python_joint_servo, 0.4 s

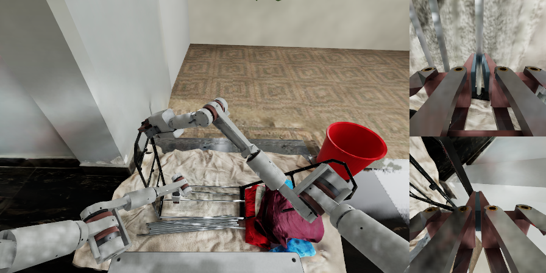R joints 152 -103 -131 -66 42 62 -97, 635 232 560, 45 72 -54, 29 45 84, 0. L joints -120 -106 146 -23 -4 53 38, 625 158 40, 18 12 -98, -98 3 -18, 8. Torso joints 101. Base. Camera 113 1 1045, 71 0 -71, 0 -100 0
right.servo_j([2.651, -1.800, -2.286, -1.153, 0.728, 1.082, -1.693])
right.gripper.move(0.000)
left.servo_j([-2.086, -1.846, 2.540, -0.410, -0.066, 0.922, 0.659])
left.gripper.move(0.008)
torso.move(0.101)
base.move(0.000, 0.000, 0.000)

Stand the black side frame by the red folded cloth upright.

right.servo_j([2.668, -1.808, -2.290, -1.138, 0.724, 1.113, -1.688])
left.servo_j([-2.089, -1.844, 2.538, -0.403, -0.068, 0.916, 0.662])
left.gripper.move(0.000)
base.move(0.000, 0.000, 0.001)
